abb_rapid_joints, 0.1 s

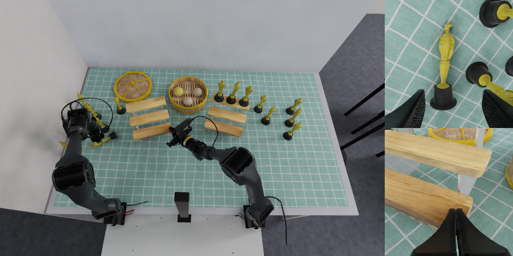R joints 44 119 -60 1 -33 0, 384 77 75, 68 63 -38, 68 -74 0, 0. L joints 16 96 -72 4 61 -108, 333 421 122, 16 12 -98, 82 53 20, 59. Camera -89 -18 1022, 46 -1 -89, 2 -100 2
T_ROB_R: MoveAbsJ [43.6,119.3,-59.8,1.0,-32.7,0.4], vmax, fine, tool0;
T_ROB_R: g_MoveTo 0.0;
T_ROB_L: MoveAbsJ [15.7,95.6,-72.3,4.0,60.9,-107.6], vmax, fine, tool0;
T_ROB_L: g_MoveTo 58.7;

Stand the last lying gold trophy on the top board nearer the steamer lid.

T_ROB_R: MoveAbsJ [43.8,121.1,-59.5,1.5,-34.6,0.4], vmax, fine, tool0;
T_ROB_R: g_MoveTo 0.2;
T_ROB_L: MoveAbsJ [18.5,99.2,-68.3,2.7,54.4,-104.0], vmax, fine, tool0;
T_ROB_L: g_MoveTo 59.4;
